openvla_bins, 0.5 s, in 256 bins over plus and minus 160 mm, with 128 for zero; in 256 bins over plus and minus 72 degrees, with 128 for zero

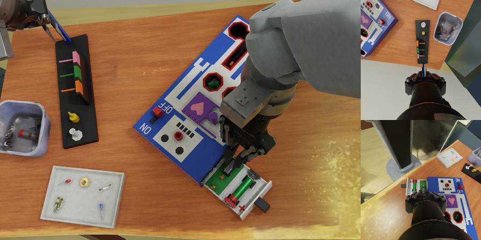R 86 78 860, -17 59 79, -73 -61 31, 12. L -247 -177 914, 11 -4 99, -97 22 12, 16. Camera 850, -19 -37 -91

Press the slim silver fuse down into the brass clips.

80 125 107 130 136 137 33 128 128 128 128 128 128 41
